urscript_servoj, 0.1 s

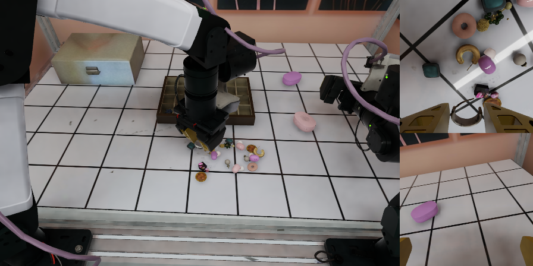R joints -5 90 12 65 2 7, 362 -337 101, 97 -11 -22, -13 -98 -11, 93. L joints -54 111 83 -62 0 -16, 214 16 59, -1 0 -100, -60 -80 0, 24. Camera -151 4 468, 69 3 -72, 3 -100 -1
servoj([-0.0821, 1.5625, 0.2079, 1.1339, 0.0362, 0.1276]) # right
rq_move(0) # right
servoj([-0.9420, 1.9451, 1.4482, -1.0753, 0.0031, -0.2850]) # left
rq_move(190) # left

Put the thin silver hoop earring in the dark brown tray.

servoj([-0.9400, 1.9300, 1.4620, -1.0935, 0.0029, -0.2789]) # left
rq_move(194) # left
